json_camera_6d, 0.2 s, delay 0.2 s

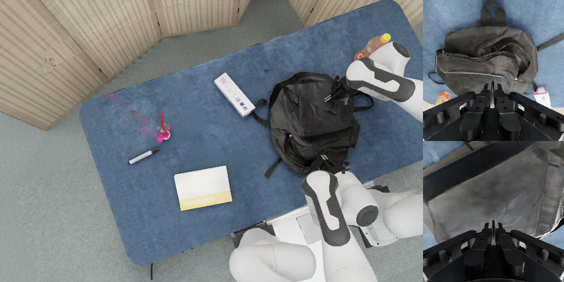R 466 -167 1311, -38 36 85, 5 93 -37, 1. L 412 68 1208, -5 -42 90, -98 19 3, 1. Camera 1383, 0 -16 -99
{"right": {"position": [0.466, -0.167, 1.311], "rotation": [0.925, 0.102, 0.367, 0.046, 0.927, -0.373], "gripper": 0.001}, "left": {"position": [0.412, 0.068, 1.208], "rotation": [0.184, 0.886, 0.425, -0.982, 0.188, 0.032], "gripper": 0.001}}

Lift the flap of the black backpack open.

{"right": {"position": [0.462, -0.167, 1.317], "rotation": [0.923, 0.100, 0.371, 0.047, 0.928, -0.369], "gripper": 0.000}, "left": {"position": [0.460, 0.067, 1.243], "rotation": [-0.005, 0.897, 0.442, -1.000, -0.012, 0.011], "gripper": 0.000}}
